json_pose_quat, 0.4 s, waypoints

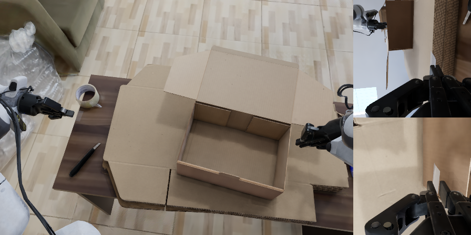R 444 -292 160, 7 44 -90, 17 88 44, 13. L 473 487 101, -4 -98 -18, 1 18 -98, 2. Camera 59 49 966, 46 6 -89, 14 -99 0
{"right": {"position": [0.444, -0.292, 0.160], "rotation": [0.013, 0.091, 0.970, 0.226], "gripper": 0.013}, "left": {"position": [0.473, 0.487, 0.101], "rotation": [0.012, -0.014, -0.768, 0.640], "gripper": 0.002}}

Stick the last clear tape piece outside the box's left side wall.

{"right": {"position": [0.446, -0.305, 0.147], "rotation": [0.017, 0.077, 0.968, 0.237]}, "left": {"position": [0.464, 0.429, 0.132], "rotation": [0.007, -0.025, -0.826, 0.563], "gripper": 0.000}}
